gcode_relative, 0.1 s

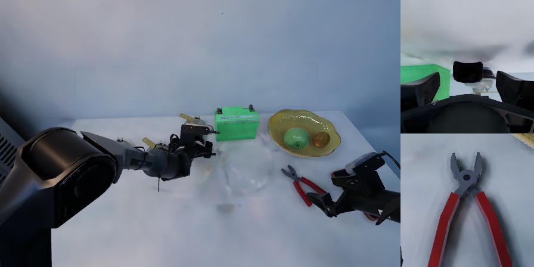R 255 -305 61, 63 32 -71, 44 -90 -1, 91. L 459 50 39, 81 -20 -55, 24 97 -1, 86. Camera 12 24 548, 70 1 -72, -2 -100 -4

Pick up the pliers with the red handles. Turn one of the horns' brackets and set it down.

T1 G91 G1 X3.5 Y1.3 Z-4.4 A0.2 B-0.3 C-0.1 S90.2
T2 G91 G1 X2.7 Y-0.4 Z-2.2 A0.0 B0.0 C0.0 S85.5
